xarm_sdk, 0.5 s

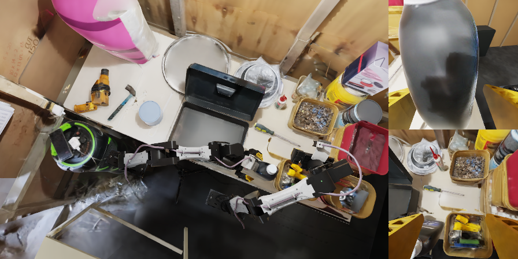R 322 -475 324, 58 9 -81, 14 -99 -1, 94. L 209 -331 132, -9 -94 -31, -99 10 0, 94. Camera 57 -75 1419, 17 7 -98, 37 -93 0
right.set_servo_cartesian([322.4, -475.0, 324.3, -179.5, -36.1, 7.6])
right.set_gripper_position(850)
left.set_servo_cartesian([208.9, -330.8, 132.4, -179.4, -71.7, -96.3])
left.set_gripper_position(850)

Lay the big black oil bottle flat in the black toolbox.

right.set_servo_cartesian([322.4, -474.8, 324.3, -179.5, -36.1, 7.7])
left.set_servo_cartesian([213.0, -346.2, 121.7, -182.1, -71.1, -91.6])
